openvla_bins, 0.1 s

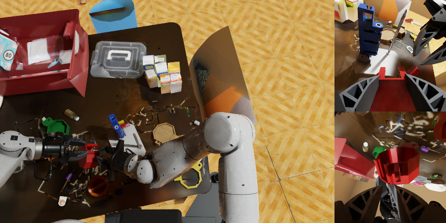R -256 163 1012, -81 -13 57, -23 97 -12, 20. L -320 145 1047, 79 8 61, 40 69 -61, 48. Camera 1194, -1 -38 -92

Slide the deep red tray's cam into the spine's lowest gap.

134 134 131 131 130 116 55 128 128 128 128 128 128 15
